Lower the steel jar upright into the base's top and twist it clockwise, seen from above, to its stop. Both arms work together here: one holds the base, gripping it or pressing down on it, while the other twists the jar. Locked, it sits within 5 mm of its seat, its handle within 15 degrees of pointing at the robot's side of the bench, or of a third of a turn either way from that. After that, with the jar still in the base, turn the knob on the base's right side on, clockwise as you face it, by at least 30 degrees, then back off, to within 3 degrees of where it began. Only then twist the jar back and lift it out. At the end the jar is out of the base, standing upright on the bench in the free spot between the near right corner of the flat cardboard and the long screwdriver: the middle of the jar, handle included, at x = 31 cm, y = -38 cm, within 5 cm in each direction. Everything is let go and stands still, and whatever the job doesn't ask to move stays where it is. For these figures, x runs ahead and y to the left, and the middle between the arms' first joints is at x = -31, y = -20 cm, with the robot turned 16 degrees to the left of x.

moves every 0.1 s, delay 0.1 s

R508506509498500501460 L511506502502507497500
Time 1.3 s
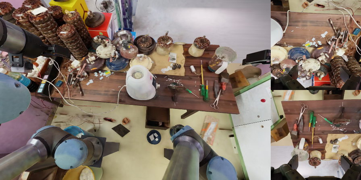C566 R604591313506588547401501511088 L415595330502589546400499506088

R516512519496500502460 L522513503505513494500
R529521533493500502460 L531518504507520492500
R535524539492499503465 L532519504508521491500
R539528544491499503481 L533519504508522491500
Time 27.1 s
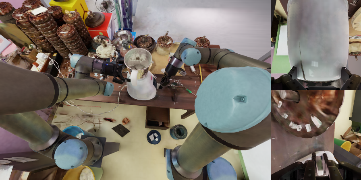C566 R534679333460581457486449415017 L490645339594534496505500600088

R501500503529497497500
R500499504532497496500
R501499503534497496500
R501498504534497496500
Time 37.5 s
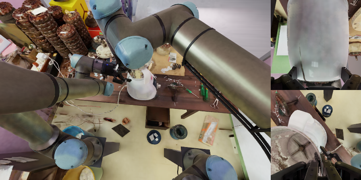C566 R487620327508599508432511427006 L490645339594534496505500600088

R500467500
R500460500
R509459502
R517463504
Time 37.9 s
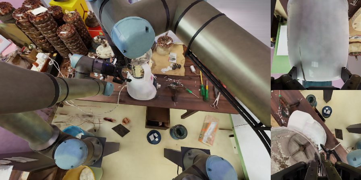C566 R487607327508599507432511427006 L490645339594534496505500600088

R538479508 L491495500
R553491510 L482488501
R566503512 L474481501
R568504512 L473479501
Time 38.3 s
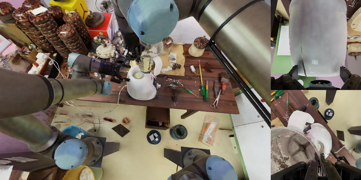C566 R504603331508599507432511427006 L485642339594535495505500600088

R568507513 L472478502
R569510513 L472478502
R567515513 L474479502
R567519512 L475479501
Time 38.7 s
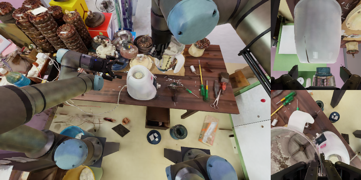C566 R528607336508599507432511427006 L475635339594535495505500600088

R564524511 L484487501
R563528511 L493494501
R561531511
R560533512
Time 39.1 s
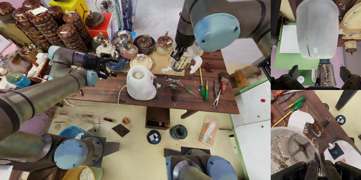C566 R548616340508599507432511427006 L472632339594534496505500600088

R560534511
R560534511
R557538510
R554541511
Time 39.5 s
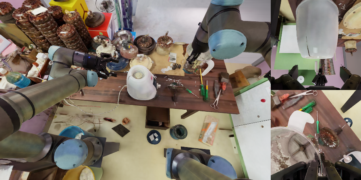C566 R573630345508599508432511427006 L472631339594534496505500600088

R544551508
R537556507
R521553503
R512545502
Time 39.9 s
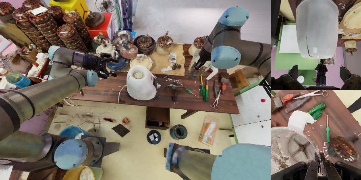C566 R586649348508599508432511427006 L472631339594534496505500600088

R503525500
R502511500
hold
hold
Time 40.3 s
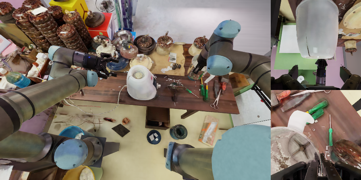C566 R587656348508599508432511427006 L472631339594534496505500600088

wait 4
R500508500
R500517500
R500522500
R500520500
R500515500
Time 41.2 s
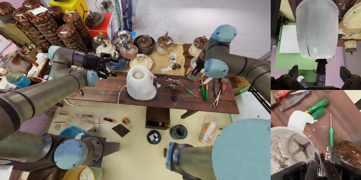C566 R587662348508599508432511428006 L472631339594534496505500600088

R500511500
R500508500
R500507500
R500505500
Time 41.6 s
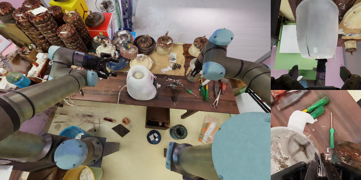C566 R587665348508599508432511428006 L472631339594534496505500600088

R500502500
hold
hold
R500501500500500500528
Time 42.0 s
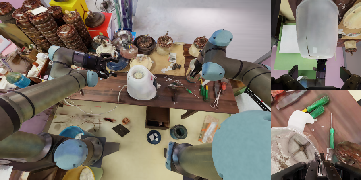C566 R587665348508599508432511428006 L472631339594534496505500600088

R500501500500500500528
R500500500500500500528
R500501499500500501517
hold
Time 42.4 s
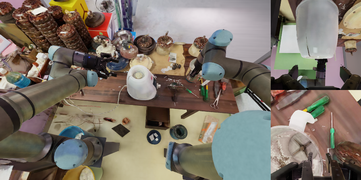C566 R587665348508599508432511427032 L472631339594534496505500600088

hold
hold
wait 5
R498486499
R498473498
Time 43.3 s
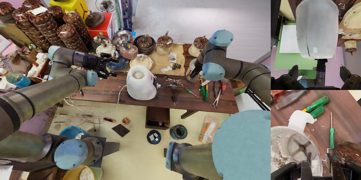C566 R587665348507599508432511428034 L472631339594534496505500600088

R496453497
R496445496
R496446496
R497456497
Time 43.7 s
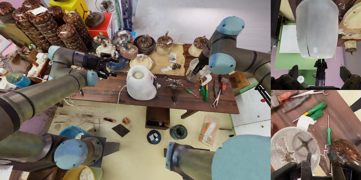C566 R586649346507599508432511428034 L472631339594534496505500600088

R498476498
R499490500
hold
hold
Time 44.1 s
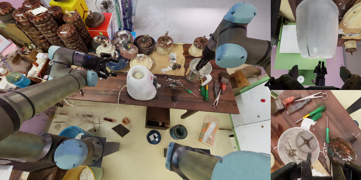C566 R585641346507599508432511428034 L472631339594534496505500600088

hold
hold
hold
hold
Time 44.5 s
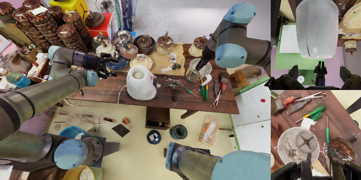C566 R585641346507599508432511428034 L472631339594534496505500600088

hold
hold
hold
hold
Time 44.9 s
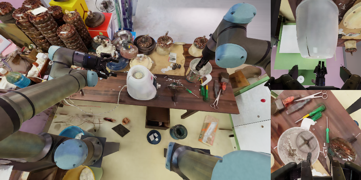C566 R585641346507599508432511428034 L472631339594534496505500600088

hold
hold
hold
hold
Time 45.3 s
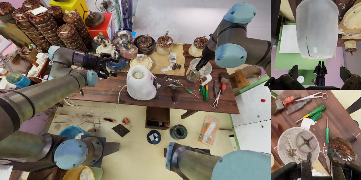C566 R585641346507599508432511428034 L472631339594534496505500600088

done
